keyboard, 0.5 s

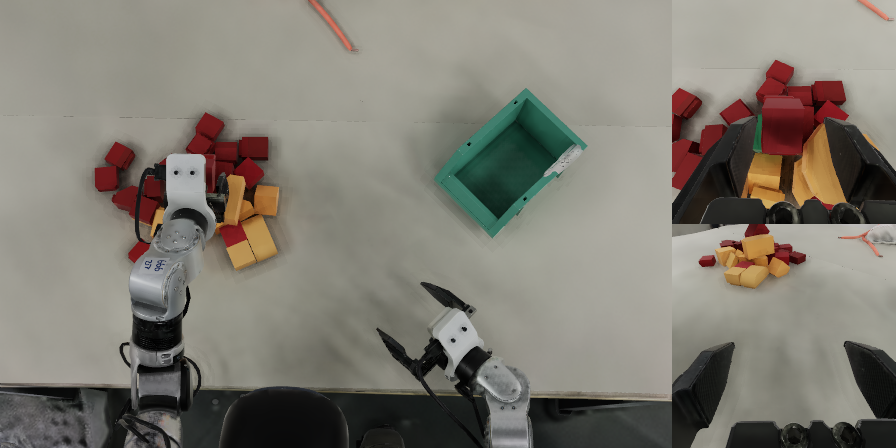R 93 1171 205, -69 30 66, 70 4 71, 82. L -181 1135 385, 5 63 78, 100 -2 -5, 49. Camera 1227, 0 96 27, 100 0 0

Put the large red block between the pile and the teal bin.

L> d1 f12 w8 x1
